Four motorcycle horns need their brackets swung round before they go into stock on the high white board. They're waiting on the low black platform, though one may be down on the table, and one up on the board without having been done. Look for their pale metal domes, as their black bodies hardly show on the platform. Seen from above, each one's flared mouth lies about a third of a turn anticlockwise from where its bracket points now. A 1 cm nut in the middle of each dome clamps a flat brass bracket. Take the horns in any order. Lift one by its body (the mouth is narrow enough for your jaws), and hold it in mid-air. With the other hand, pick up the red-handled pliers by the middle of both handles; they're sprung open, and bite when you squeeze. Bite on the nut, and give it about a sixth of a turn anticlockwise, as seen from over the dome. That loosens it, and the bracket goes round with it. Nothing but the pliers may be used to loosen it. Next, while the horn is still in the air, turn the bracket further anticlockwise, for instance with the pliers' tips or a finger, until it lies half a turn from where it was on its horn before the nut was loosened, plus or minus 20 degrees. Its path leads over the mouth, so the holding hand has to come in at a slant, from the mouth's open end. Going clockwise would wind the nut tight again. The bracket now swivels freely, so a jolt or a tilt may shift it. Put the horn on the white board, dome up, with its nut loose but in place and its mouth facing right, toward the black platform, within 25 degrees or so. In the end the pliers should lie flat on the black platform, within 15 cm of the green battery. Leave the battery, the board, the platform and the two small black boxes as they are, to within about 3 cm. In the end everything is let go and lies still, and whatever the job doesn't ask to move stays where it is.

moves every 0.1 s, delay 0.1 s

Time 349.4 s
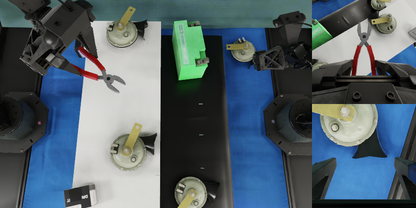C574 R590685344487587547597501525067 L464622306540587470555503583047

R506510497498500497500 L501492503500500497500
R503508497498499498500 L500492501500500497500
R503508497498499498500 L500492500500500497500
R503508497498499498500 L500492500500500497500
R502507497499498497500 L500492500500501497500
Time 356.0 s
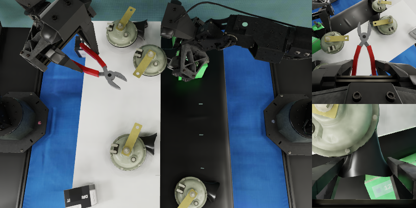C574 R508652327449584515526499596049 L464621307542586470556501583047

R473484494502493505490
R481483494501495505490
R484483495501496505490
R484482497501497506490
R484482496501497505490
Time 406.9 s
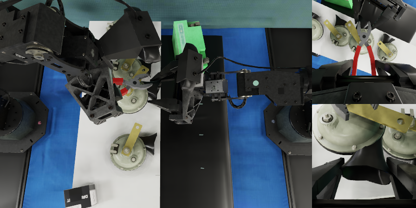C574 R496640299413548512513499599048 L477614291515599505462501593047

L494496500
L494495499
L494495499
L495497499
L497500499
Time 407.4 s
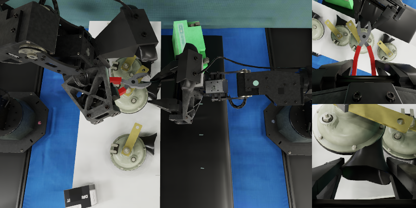C574 R496640299413548512513499599048 L476613291516598505462501592047

hold
hold
hold
hold
R510493494 L500495500500498499500
R520487487 L500490501501497498500
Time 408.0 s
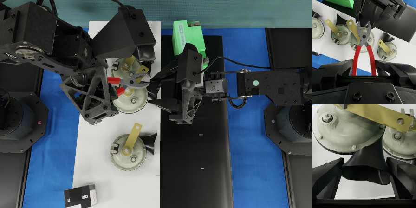C574 R496639299413548512514500599048 L476613291516599506461501592047

R525485479 L501484502502496497500
R526488475501498499490 L503481503502495496500
R519495471502498498490 L515491505503492496500
R512501468 L527501508504490496500
R505505465502498498490 L534512509504491496500
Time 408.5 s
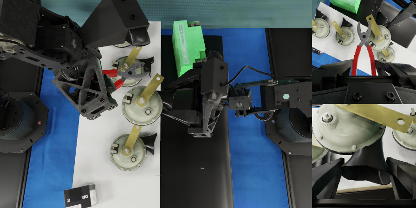C574 R505632288412547511513502599048 L479607293521597511452501588047

R502506464503498498490 L536517508504492496500
R500506465503499499490 L537519508504492496500
R498505464503499499490 L537519508504492496500
R496504464503499499490 L537519509504492496500
R496505464503499498490 L537519509504492496500
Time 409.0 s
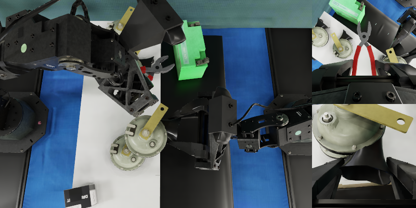C574 R506632271412547509511502599048 L493615296525595519441499581047

R496505465503499499490 L537519509504492496500
R496504464503499499490 L536519509504493496500
R496504464 L536519509503493496500
R495505464 L535519509503492496500
R492510466 L534520510504492496500
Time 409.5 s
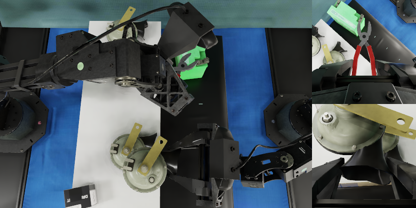C574 R506633254412548507509501600048 L508623300527592527432499573047

R490515468503500500490 L533521511504493496500
R486521475 L531522510503494496500
R482526481503499500490 L530523510503494496500
R480531486503499500490 L528524511503494496500
R479532489 L527525512503494496500
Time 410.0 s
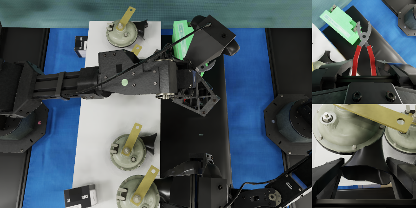C574 R500641242412548506507501600048 L520634302529590533425500566047

R481532493503500500490 L525526512503495496500
R483532496503500500490 L523528513503496497500
R489526500503500501490 L521528514502496498500
R493521504503501501490 L520531514502496498500
R496515507504501500490 L519530515502496498500
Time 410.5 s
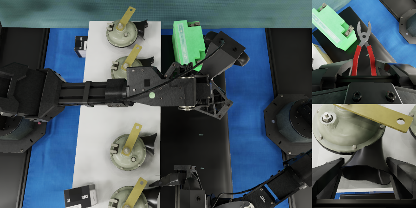C574 R495652238412547504506502600048 L530647304530588537422501562047

R498513508504501499490 L518530515502496498500
R499510509504501499521 L516533515502496498500
R499510510503502499521 L514532514502497498500
R499510509503502499517 L509535514
R499510510503502499500 L505537513
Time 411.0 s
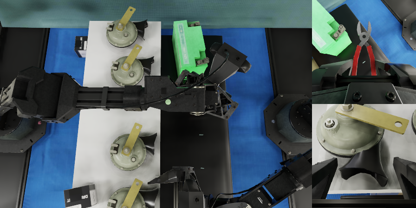C574 R495653238411546504505501600067 L536662307531587539420502559047

R500511508503502499500 L502536513
R500507505 L499533512
R500504503 L499524511
R500502501 L499518510
L500515509
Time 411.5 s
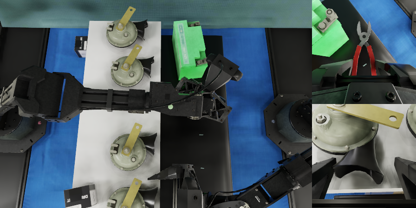C574 R495655239412547506506499600068 L537676308531587539420502559047

L500514508
L500509508
L499508508
L500508508
L500509508
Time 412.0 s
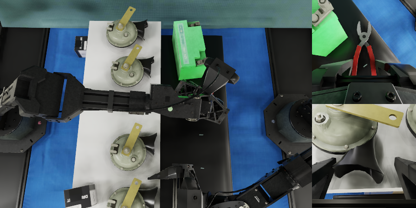C574 R495655239412547506507499600068 L537679309531587539420502559047

L499507508
L499506508
L500507508
L500504508
L499504508
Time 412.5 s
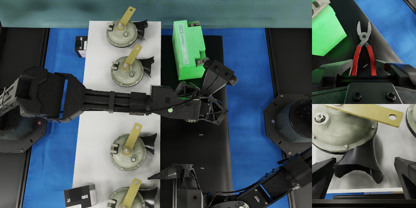C574 R495655239412547506507499600068 L537682309531587539420502560047

L500502508501498500521
L500502508501498500521
L500501508501499500510
L500500507
L500500507
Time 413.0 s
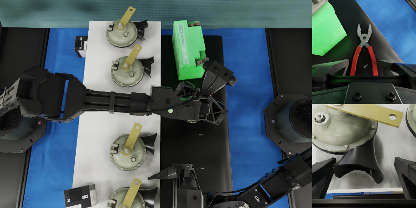C574 R495655239412547506507499600068 L537683309531587539419502559067

L500500508
L500500507
L500499505
L500499502
hold
hold
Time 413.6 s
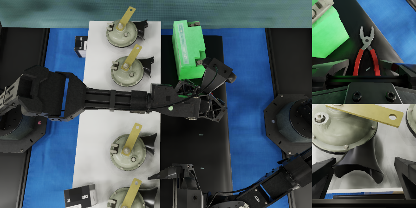C574 R495655239412547506507499600068 L536683311530586540419501558067

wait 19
R506496497 L501488499
R512494493 L501477499
R523487494 L499465498
R532479493 L496459497500502499500
R536465495 L484448492501507497500
R536454497 L473438488502512494500
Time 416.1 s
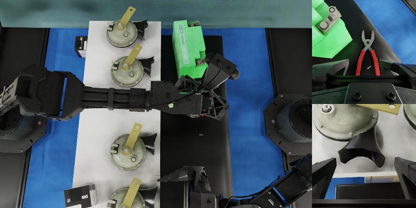C574 R503650238412548507507498600068 L534672311530587540420499560067

R537445498 L465437484503515494500
R537442498 L462441483504516495500
R524457497 L466450486504514496500
R511476497 L470459488503511496500
R502490498 L473464490502510497500
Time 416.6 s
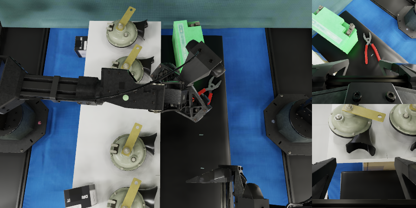C574 R516634238413548508508498600068 L520648305544582537435501576067

R500492497 L482477493501507498500
R500492496 L482478492501507499500
R500492497 L479475491502509498500
R501494497 L477470490502509498500
R501496497 L483478491501507498500
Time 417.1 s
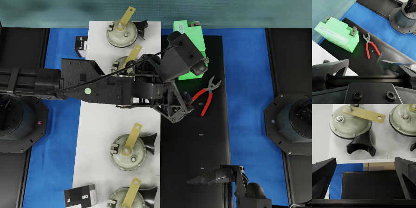C574 R516632238412548507508498600068 L512635302551579534445500583067

R500497498 L485484492501506499500
L486487493501506500500
L487487493501505500500
L489490494500504500500
L491494494500504500500
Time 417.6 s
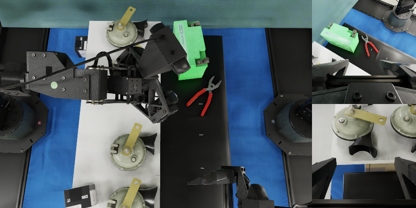C574 R516632238412547507507499600068 L506627300555577532451499587067

L493496495500503500500
L494497495500503501500
L494498495500503501500
L494497495
L494497495500503500500
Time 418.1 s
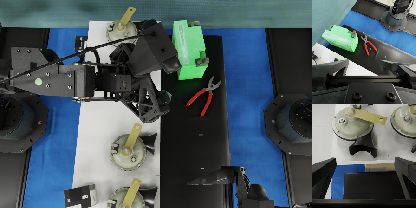C574 R516632237412547507507499600068 L504624300557576530454499589067

L496500495
L499503496
L500504496
L500505497
L500505497
L500505496
L500503497
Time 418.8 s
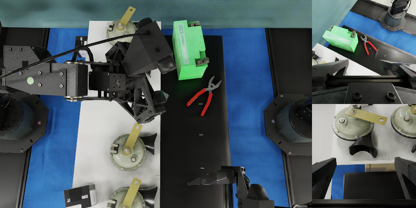C574 R516632237412547507507499600068 L503623299558576529456499590067

L500502498
hold
L500502500
hold
hold
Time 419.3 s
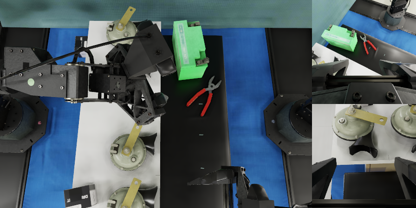C574 R516632237412547507507499600068 L503624298558576529456499590067

hold
hold
hold
hold
hold
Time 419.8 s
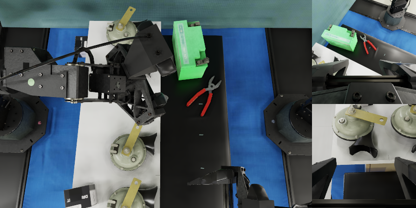C574 R516632237412547507507499600068 L503624298558576529456499590067

hold
hold
hold
hold
hold
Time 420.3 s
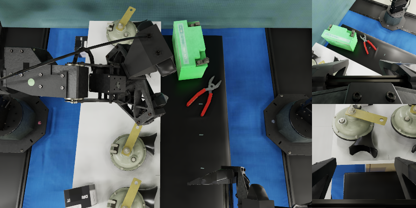C574 R516632237412547507507499600068 L503624298558576529456499590067

done
